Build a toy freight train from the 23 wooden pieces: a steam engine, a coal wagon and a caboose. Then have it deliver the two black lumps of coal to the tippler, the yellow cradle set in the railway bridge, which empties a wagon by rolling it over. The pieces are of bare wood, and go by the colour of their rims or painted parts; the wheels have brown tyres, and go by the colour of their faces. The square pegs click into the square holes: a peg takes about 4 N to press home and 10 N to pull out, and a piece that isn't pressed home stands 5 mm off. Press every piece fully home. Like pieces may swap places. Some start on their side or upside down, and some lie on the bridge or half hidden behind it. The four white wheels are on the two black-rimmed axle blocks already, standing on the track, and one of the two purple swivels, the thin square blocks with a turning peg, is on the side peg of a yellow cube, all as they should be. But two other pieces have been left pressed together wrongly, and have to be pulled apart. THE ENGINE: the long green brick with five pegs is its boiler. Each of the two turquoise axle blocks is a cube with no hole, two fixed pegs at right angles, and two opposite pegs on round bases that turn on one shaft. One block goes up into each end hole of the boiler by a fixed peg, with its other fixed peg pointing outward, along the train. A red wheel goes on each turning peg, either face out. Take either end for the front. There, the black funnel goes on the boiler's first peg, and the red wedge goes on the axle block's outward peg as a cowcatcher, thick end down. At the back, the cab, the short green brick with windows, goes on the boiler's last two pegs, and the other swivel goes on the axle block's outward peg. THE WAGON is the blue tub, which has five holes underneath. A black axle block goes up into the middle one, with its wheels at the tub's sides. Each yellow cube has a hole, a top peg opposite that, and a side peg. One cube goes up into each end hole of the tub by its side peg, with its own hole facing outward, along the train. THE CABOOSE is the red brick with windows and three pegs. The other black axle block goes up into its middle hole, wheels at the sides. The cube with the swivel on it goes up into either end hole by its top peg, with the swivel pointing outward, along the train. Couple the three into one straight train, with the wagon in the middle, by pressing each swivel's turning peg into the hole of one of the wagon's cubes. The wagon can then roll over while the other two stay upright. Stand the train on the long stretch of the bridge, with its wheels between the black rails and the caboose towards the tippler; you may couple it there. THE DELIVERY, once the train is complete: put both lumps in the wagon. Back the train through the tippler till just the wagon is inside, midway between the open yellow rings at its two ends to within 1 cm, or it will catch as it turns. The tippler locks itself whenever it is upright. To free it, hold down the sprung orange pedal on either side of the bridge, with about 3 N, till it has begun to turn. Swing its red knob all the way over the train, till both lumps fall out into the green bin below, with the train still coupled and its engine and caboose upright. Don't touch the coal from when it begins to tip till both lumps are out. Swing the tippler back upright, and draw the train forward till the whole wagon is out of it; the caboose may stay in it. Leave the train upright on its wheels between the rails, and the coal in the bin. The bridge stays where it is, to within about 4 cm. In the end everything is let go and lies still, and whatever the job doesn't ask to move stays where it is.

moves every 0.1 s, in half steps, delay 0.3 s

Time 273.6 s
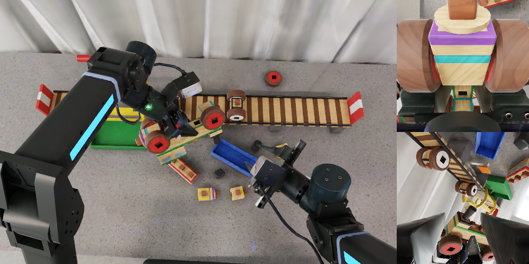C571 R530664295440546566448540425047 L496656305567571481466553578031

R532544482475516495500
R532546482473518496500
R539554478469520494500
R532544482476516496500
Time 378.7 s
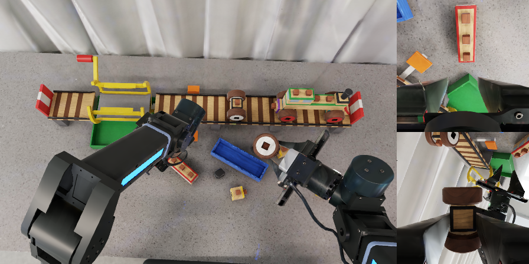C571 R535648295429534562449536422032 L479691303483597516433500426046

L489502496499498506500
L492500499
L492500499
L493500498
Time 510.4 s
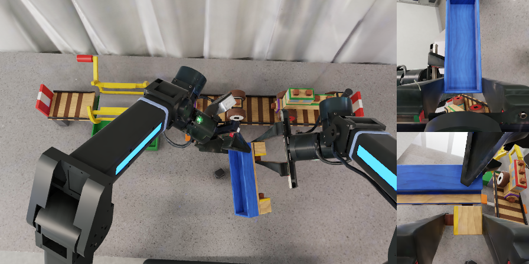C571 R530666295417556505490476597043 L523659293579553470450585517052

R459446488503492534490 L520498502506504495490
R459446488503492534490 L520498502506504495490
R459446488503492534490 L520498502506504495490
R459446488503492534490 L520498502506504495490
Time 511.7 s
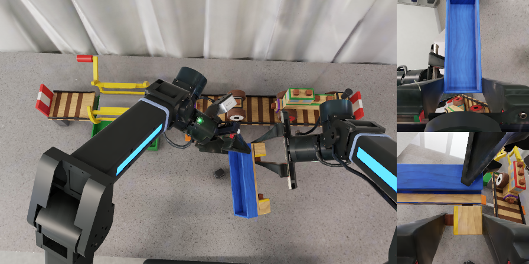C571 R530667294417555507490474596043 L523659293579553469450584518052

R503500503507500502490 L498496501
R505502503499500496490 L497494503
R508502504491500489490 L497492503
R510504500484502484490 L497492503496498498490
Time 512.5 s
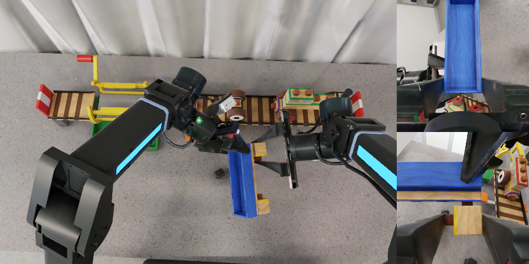C571 R530667295418558505489476596043 L523659293579554469450584518052

R510508502 L500496503
R508506504 L500494503
R510506502 L500494503
R508506501 L500494503
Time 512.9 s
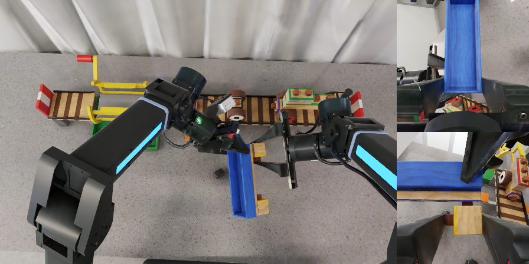C571 R530667294418557505489476597043 L523659293578554469449584517052

R506504501 L501494502
L503496500
L503496500
L504496499
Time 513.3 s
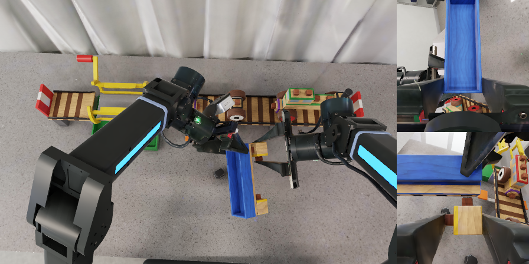C571 R531668295419558506490476597043 L522659293578554469448584517052

L503496500
hold
hold
hold
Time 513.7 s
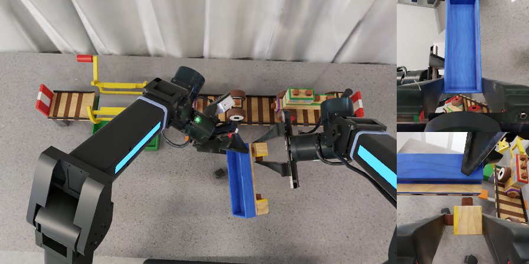C571 R531668295419559506490476597043 L522659293578554469449584517052

hold
R507498502503496497490 L506500501502500499490
R511496504506494498490 L507500502
R515494506507492496490 L510498502502500496490
R515498503506490495490 L508500504
R513502500507490489490 L507500502
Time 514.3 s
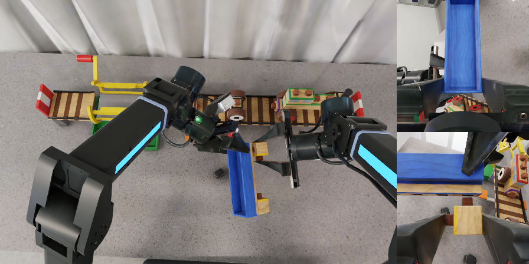C571 R532667295420559506488474596043 L523659293579553469450585517052

R510508497509488482490
R509508498509488480490
R508506501512488480490
R507504499507492486490
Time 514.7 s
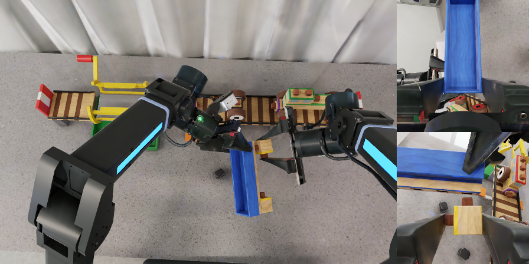C571 R534667296421562505483471594043 L524658293580552469451585518052

R504502499503496495490
hold
hold
hold
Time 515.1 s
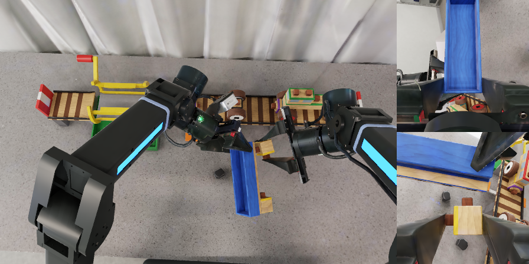C571 R536668296429570504474468591043 L524658293580552469451585518052

R492496496500498497490 L499502498
R484494493
R482494494
R486496496
R490494500
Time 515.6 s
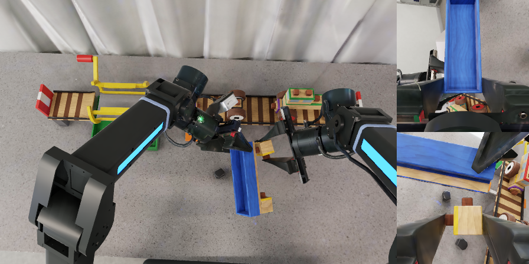C571 R535667296430571503472468591043 L524658293580552469451585518052

R490492500
R491484505 L499502498500500503490
R492478509 L499504498
R493476511502500506490 L499506498
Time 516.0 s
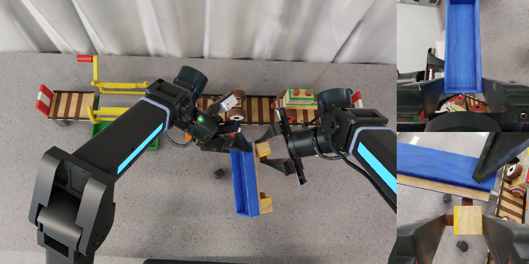C571 R534667295431573503471469591043 L524659293580552469451585518052

R495480509502500506490 L497508497499500506490
R496486508501502507490 L496510498499498506490
R496488508502502506490 L494512499501498507490
R494488508502502506490 L493514498499498508490
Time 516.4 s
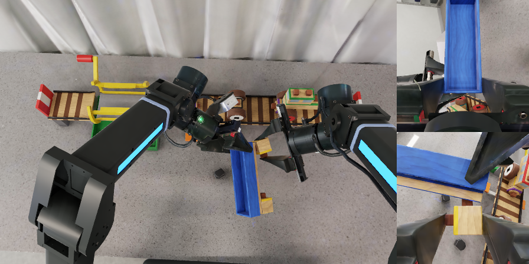C571 R534665296432573503471469591043 L524658293580551469452586517052

R492486506502500506490 L493516498499500508490
R489488506499504514490 L493514498499500508490
R487488503495508522490 L494512499499500508490
R484492500492512530490 L494510499501498507490
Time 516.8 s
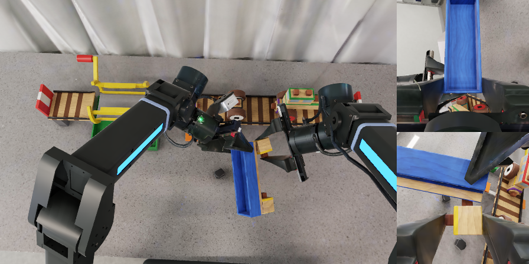C571 R534665296432573503471470591043 L525658293581551469453586518052

R482496497488514533490 L494510502501498507490
R485496497489512530490 L496510501501500507490
R488494502494508521490 L496508501
R491492502497504513490 L497508503
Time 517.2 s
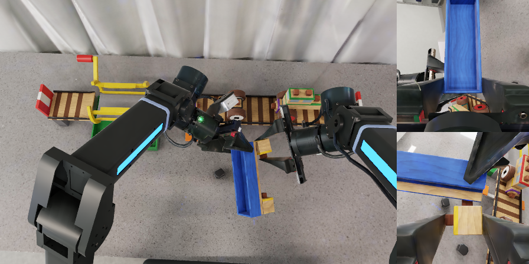C571 R533665296426567504478471593043 L525658293581551469452586517052

R493494504499502508490 L497510503
R494494502501500507490 L496508501
R493492504501500507490 L496508501
R494492502501500507490 L496508501
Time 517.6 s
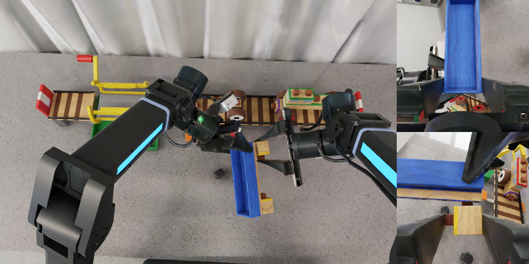C571 R532665295421561505485473595043 L524658293580551469452586517052

R494492502499500506490 L497508503
R494494502 L498508501
R496494501 L497508500
R496492501 L497506500
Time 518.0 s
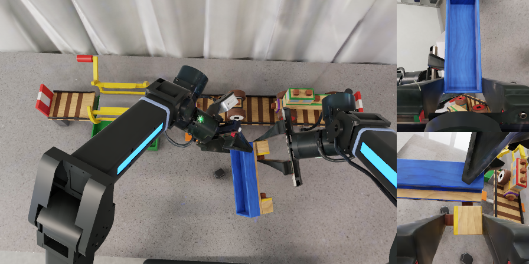C571 R532665295421561505485473595043 L524658293580552469451586518052

R496492501 L497506500
R496494501 L499504498
R496494501 L499504498
R496494501 L497504500
R496494501 L498504501
R496494501 L500504500
R497494500 L500504500
R492494496496500511490 L501502502502500499490
R484494493490500516490 L501500502
R474484490496500527490 L504502502
R468474490503500532490 L507502499503500500490
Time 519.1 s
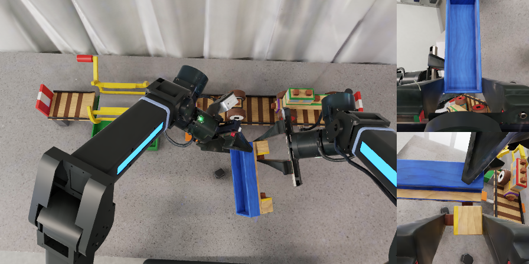C571 R532665295420560504486474595043 L524658293580552469451585518052

R474476490503498526490 L507502499
R472470492505494519490 L511502501506502498490
R467460491505492519490 L515500503506502495490
R465458490508490519490 L517500502507504496490
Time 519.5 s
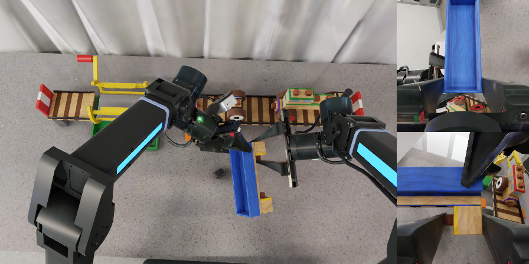C571 R529665295415553504489474596043 L524658293579552469450585517052

R463456489508488519490 L517500502507504496490
R460454489501490520490 L518502500507504496490
R456452485493490519490 L521504501507504496490
R452450483487490519490 L523506499507504496490
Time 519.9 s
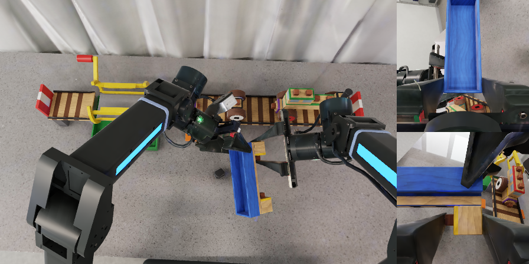C571 R529665295415553505489473596043 L524658293579553470450585517052

R452450483487492521490 L524510498509504498490
R453454481486496530490 L524512498510506500490
R455458480485500536490 L524516498511506501490
R455458480491496536490 L523516496511506501490
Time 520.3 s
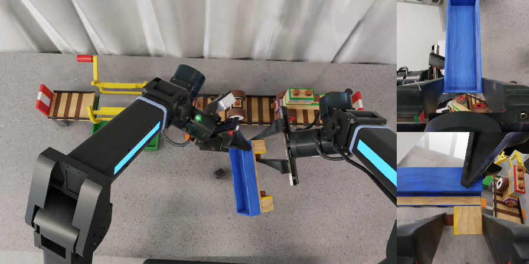C571 R529664295417555502487476596043 L523657294581550470452586516052

R455454483501494536490 L524512498511506501490
R455452483501494536490 L524510498513506500490
R456450482500494534490 L526508497512506498490
R458448483498492533490 L527506498512506498490
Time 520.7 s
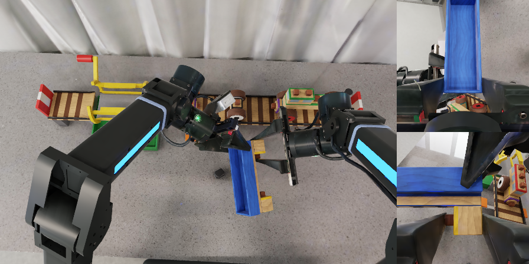C571 R529664295417555502487477597043 L523657294581550470452586515052

R458448483498492533490 L526504500512506498490
R458448483498492533490 L526506500512506498490
R458448483498494533490 L526506500512506498490
R458448483498494533490 L526506500512506498490
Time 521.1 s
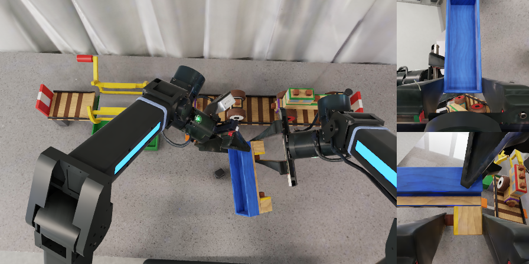C571 R529665295416554503488476596043 L523658293580551470451586516052

R458448483498492533490 L526506500512506498490
R458448483498492533490 L526506500510506497490
R458448483498492533490 L526506500512506498490
R458448483498494533490 L526506500512506498490
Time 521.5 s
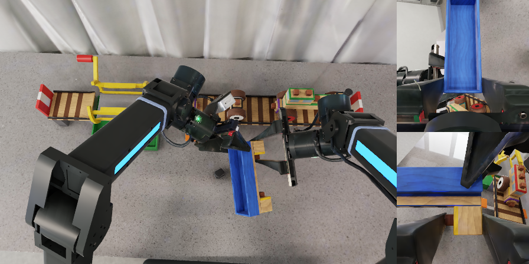C571 R529665295416554503488476596043 L523658293580551470451586516052

R470464489503494526490 L517504499509504498490
R479476494507496520490 L512502498506502498490
R482480494507496518490 L510500500506502498490
R489486496509496514490 L507496499503502497490
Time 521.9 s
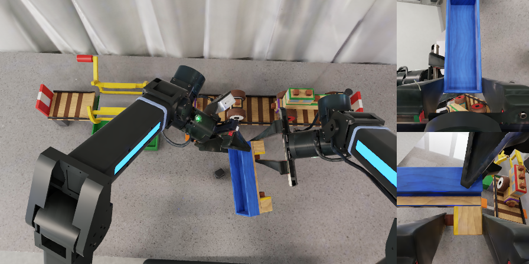C571 R529665295416554503488476596043 L523658293580551470451586516052

R494490499509498511490 L504494499
R498496501511498507490 L500494500500500497490
R501500502511498504490 L498494501
R505504503510498500490 L497492500
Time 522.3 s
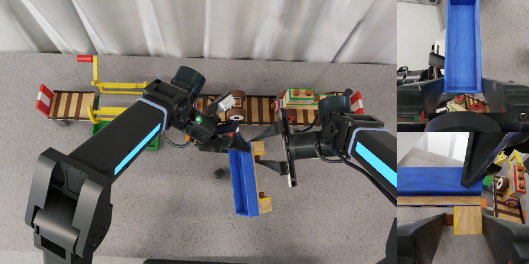C571 R529665295415553504488475596043 L523658293580552470451585517052

R507506502509498498490 L497492500496500498490
R511506501499500493490 L496492501
R513510500490500485490 L497492503
R517514499482500478490 L496494501
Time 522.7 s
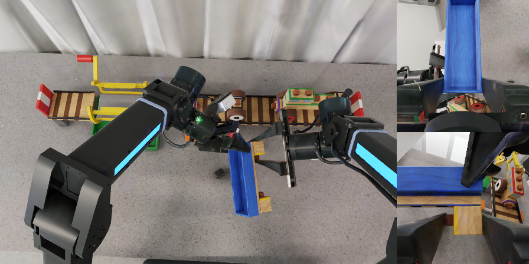C571 R529665295414551505489472595043 L523658293580553470450585518052

R520522496478502474490 L496496498
R520524496490504482490
R520528496501504489490 L499504496
R522528498504504489490 L500504497
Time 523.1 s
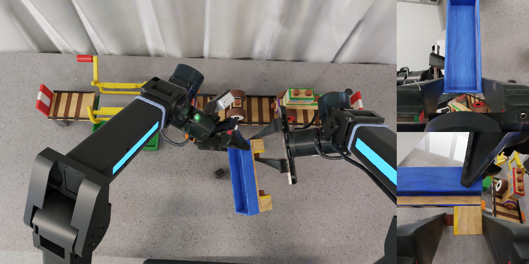C571 R529664296415553502487475596043 L523657294581551470452586517052

R520524499501504486490
R520522499500502484490
R520520499498502486490 L498496501
R520522499498502486490
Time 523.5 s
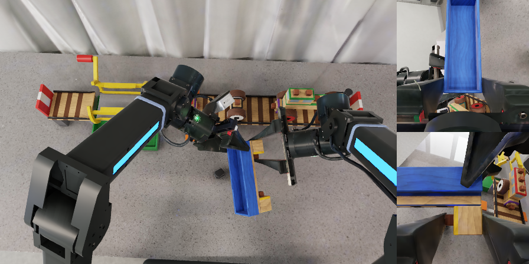C571 R528664295415553502487476596043 L523657293580552470451586516052

R520520502498502486490
R518520500498502486490
R518520500498502486490
R518520500498502486490
R518520500498502486490
R510510500499500493490
R499498498501500502490 L500498500
R500500500500500500516
R500500500500500500516
R500502500500500500514
R505514496498498491500 L507488502495498494490
R506516495498498491500 L507486499495498494490
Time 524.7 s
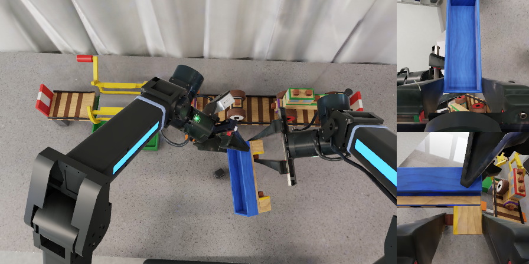C571 R528664295415552502487475596044 L522657293580551469452586517052

R506518495500498490500 L506488501495498494490
R506518495500500490500 L506490501496498495490
R505516496499500493500 L504492502
R503508497 L503496503
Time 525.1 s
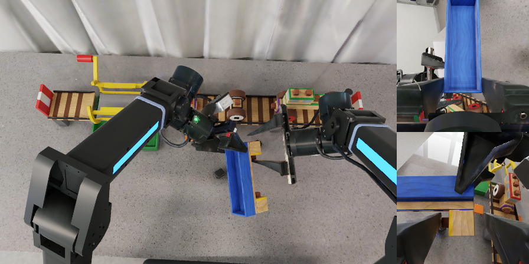C571 R528662296413549503489474596057 L521659293579554470449584518052

R506502498
R510498500
R510496500
R509496498
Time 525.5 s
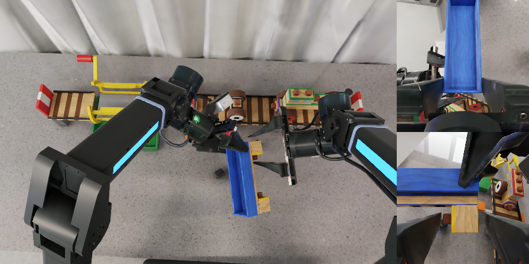C571 R528664295414552503488475596057 L522658293580552469450585515052

R506498498 L490502500495492504490
R507498499 L479508499488482507490
R507498499 L466512500481476511490
R506500498 L461516504479472515490
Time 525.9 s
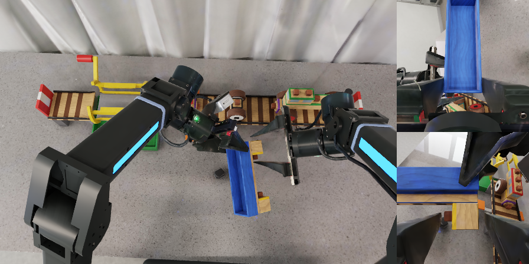C571 R530663296415552503488475596057 L522658293580552469450585515052

R504500499 L460520505477468516490
R504498499 L459520503478468518490
R506498498 L457520505478466518490
R506500498 L455520506477466519490
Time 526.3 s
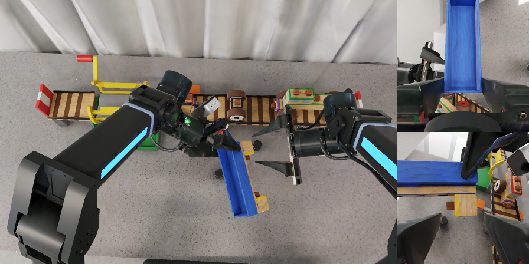C571 R531663296415552503488475596057 L517659292581553474445583497052

R504500499 L454522504476466518490
R504498499 L454522504476466518490
R504498499 L454522501476466518490
R504500499 L456522503477466519490
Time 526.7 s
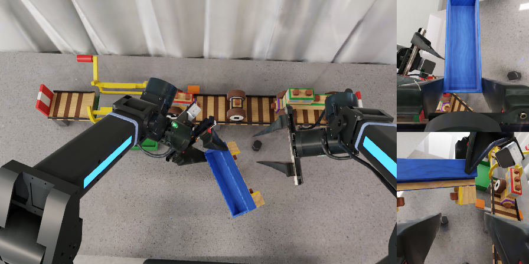C571 R531662295415552503488475596057 L510662292580557482440576474052

R504500499 L453522503475466520490
R506500498 L453522503475466520490
R506500498 L452522501474466519490
R504500499 L453524500474466519490
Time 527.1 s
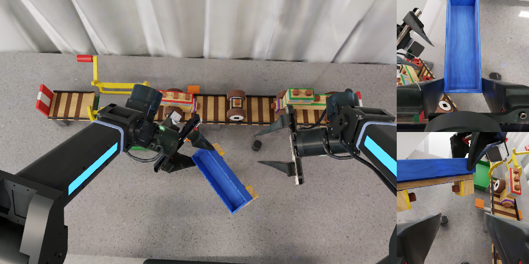C571 R532662296415552503488475596057 L503665292578562488442564451052

R504498499 L450524500475466520490
R504498499 L452524498475466520490
R506500498 L450522500475466520490
R506500498 L451524497474464519490
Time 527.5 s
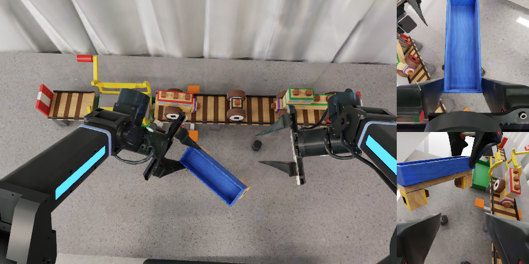C571 R532662295415552503488474596057 L495668292574567493448550430052

R504500499 L449524495474464519490
R504498499 L449524495473466520490
R504498499 L449522495473466520490
R506500498 L448522494473466520490
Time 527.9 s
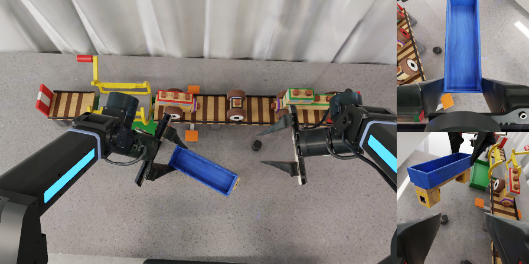C571 R533661295415552503488474596057 L488670292568573497460534415052

R506500498 L448522494473466520490
R506500498 L448524491473466520490
R506498498 L445526491473468520490
R507498499 L441530492474470522490
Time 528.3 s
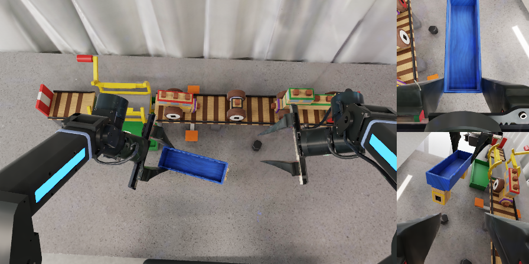C571 R534661295415552503488474596057 L481673293562578499476517404052

R507498499 L431540492478476518490
R506500498 L427542493484482516490
R505502496 L444534492491490510490
R506500498 L453534490494496508490
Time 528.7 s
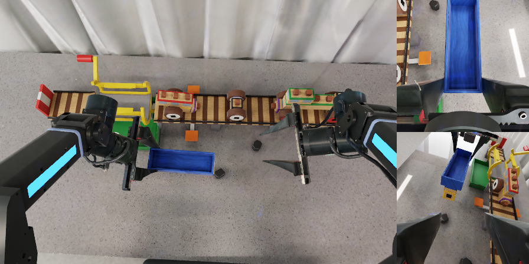C571 R535660296415552503488474596057 L472677292556583498494502400052

R506500498 L459536488495500507490
R506500498 L459536488495500507490
R503500497 L464530488495502507490
R506500498 L474528488498502507490
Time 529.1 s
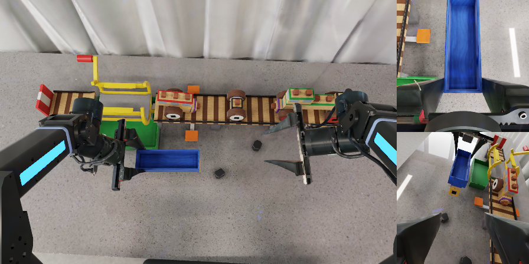C571 R535660296415552503488474596057 L464682293554584498501497400052

R506498498 L481528490498502507490
R506498498 L484526490498500507490
R506500498 L484526490495500507490
R506500498 L483524488495500507490
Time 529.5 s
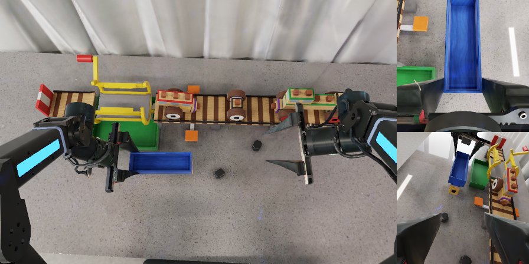C571 R536659295415552503488474596057 L460686292554584498501497400052

R506500498 L483524488495502507490
R506500498 L484520490498502507490
R506500498 L487516490498500507490
R503502497 L488510492498500507490
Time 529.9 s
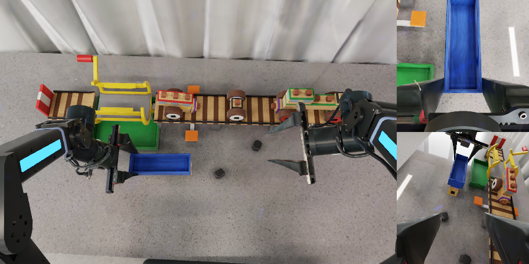C571 R537659295415552503488474596057 L458690292554584498501497400052

L488510489495500507490
L488508486495500507490
L488508486495500507490
L490508488495500507490
